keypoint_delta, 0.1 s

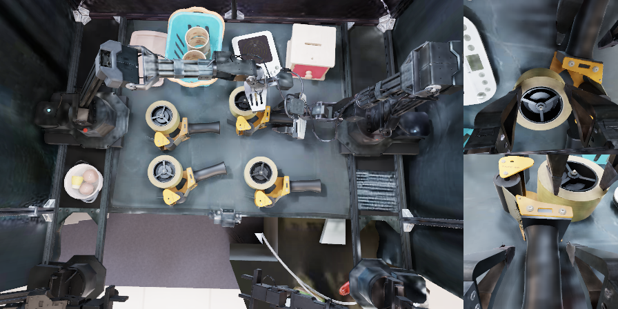R 159 928 299, -79 60 10, 8 -5 100, 64. L 85 891 357, 18 98 2, 12 -1 -99, 64. Camera 959, 0 98 18, 100 0 0

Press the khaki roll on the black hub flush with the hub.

R499494506501507509508499517 L500491504497501495495501504
